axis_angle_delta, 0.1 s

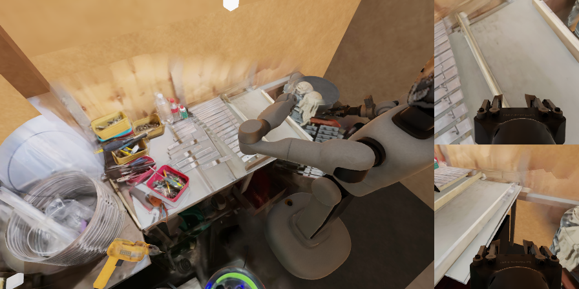R 384 -313 150, 78 28 -57, 34 -94 0, 45. L 557 66 118, 47 -8 -88, -44 -88 -15, 45. Camera -75 755 1079, 51 -28 -81, -49 -87 -1

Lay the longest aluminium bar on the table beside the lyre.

right position: 0.1 -0.6 0.0; rotation: -0.89 0.18 0.43 0.7; gripper: 4.6
left position: -0.2 3.4 0.2; rotation: 0.47 0.46 -0.75 5.5; gripper: 4.6
